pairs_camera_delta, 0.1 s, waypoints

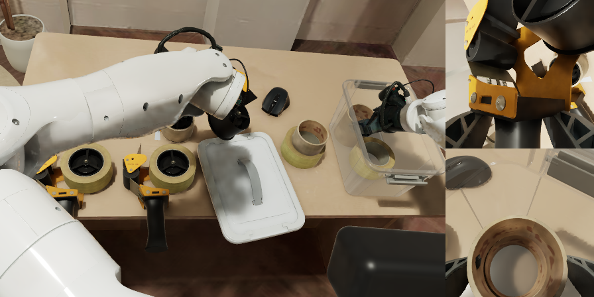R 376 -82 1081, -41 -4 91, 81 -47 35, 85. L -57 -146 836, -13 -18 98, -48 87 10, 45. Camera 853, 17 -56 -81

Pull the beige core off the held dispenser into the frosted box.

R: position x=+8 y=-11 z=-28 rotation rx=+0.3 ry=-0.4 rz=-0.1 grip=+1 | L: position x=+0 y=+0 z=+0 rotation rx=+0.0 ry=-0.1 rz=+0.0 grip=-45
